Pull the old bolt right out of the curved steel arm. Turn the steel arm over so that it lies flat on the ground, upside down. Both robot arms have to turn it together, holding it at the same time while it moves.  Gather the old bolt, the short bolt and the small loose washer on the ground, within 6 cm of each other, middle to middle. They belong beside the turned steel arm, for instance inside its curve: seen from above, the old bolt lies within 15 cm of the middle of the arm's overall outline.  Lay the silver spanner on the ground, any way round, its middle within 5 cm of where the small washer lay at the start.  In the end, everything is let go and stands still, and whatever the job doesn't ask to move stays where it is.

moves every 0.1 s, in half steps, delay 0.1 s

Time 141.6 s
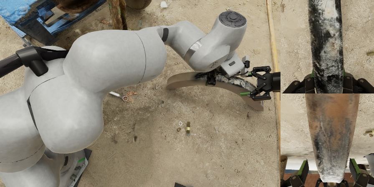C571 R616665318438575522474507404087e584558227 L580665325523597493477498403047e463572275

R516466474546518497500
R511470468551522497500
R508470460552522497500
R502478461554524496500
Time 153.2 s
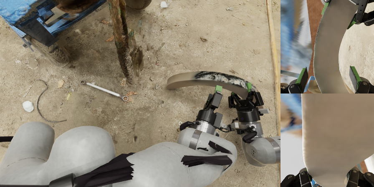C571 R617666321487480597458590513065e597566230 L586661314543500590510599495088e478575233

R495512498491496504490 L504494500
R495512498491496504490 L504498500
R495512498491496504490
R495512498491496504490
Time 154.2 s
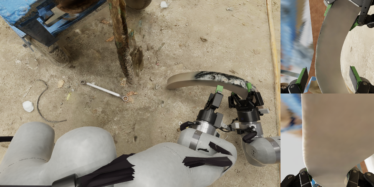C571 R617666321487480597458590513065e597566230 L587661314543498590511599497088e479577233

R495512498491496504490
R496504495496498501490 L506506509
R500496494500500500490 L513512516
R500496494 L513512527
R500496494 L511512534
R500496494 L510512541
R500496494 L508510546
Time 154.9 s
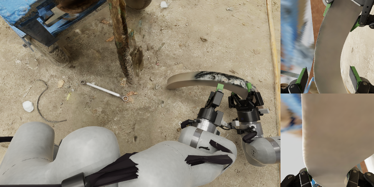C571 R617666321487480597458590513065e597566230 L588661318543496590512599499088e480578234

R500496494 L508510546
R500496494 L509510544494500502500
R500496494 L508510538493500503500
R500496494 L508510527493500503500
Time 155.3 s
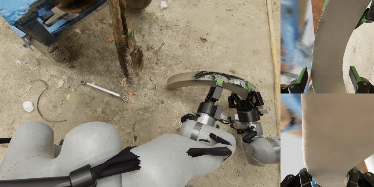C571 R617666321487480597458590513065e597566230 L589661324542496591512599499088e481580236

R500496494 L509510522494502502500
R499496496 L508510520494502502500
R499496498 L506512521494502502500
R499496498 L505512524494500502500
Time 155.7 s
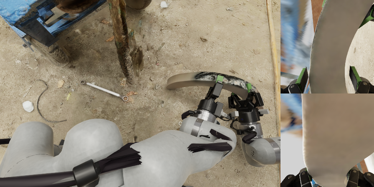C571 R617666321487479597458590514065e597566230 L589661326542496590512599499088e482580237

R499496498 L505512519494500502500
R499496498 L507512517494500502500
R499496498 L507510512493502503500
R499496498 L506510510493502503500
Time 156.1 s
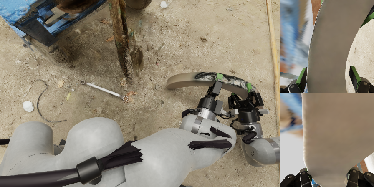C571 R617666321487479597458590514065e597566230 L590661328542496591512599499088e482581238

R499496498 L504510509493502503460
R499496498 L503508507494502502460
R499496498 L503508507494500502460
R499496498 L502512506493500503460
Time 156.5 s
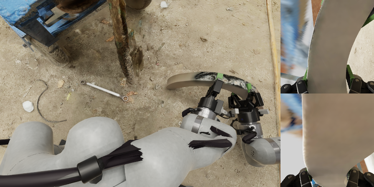C571 R617666321487479597458590514065e597566230 L590661329542495590512599500067e483581238

R499496498 L500512504493500503460
R499496498 L500512504493500503460
R499496498 L500512504493500503460
R499496498 L500512504493500503490
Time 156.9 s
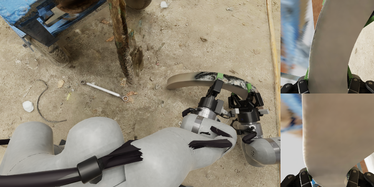C571 R617666321487480597458590513065e596566230 L590661329542495590512599500067e482581238

R499496498 L500512504493500503490
R499496498 L500512504493500503490
R499496498 L500512504493500503490
R499496498 L500512504493500503490
R499496498 L500512504493500503490
R499496498 L500512504493500503490
R499496498 L500512504493500503490
R499496498 L500512504493500503490
R499496498 L500512504493500503490
R499496498 L500512504493500503490
R499496498 L500512504493500503490
R499496496 L498504501496500501490
R500496494 L497496499500500500490
R500474494 L497474499
R500452494 L497452499
R500430494 L497430499
R499408496 L496410500
R495388498503498501490 L489390500496498501490
R488368503503496503490 L482370503496496501490
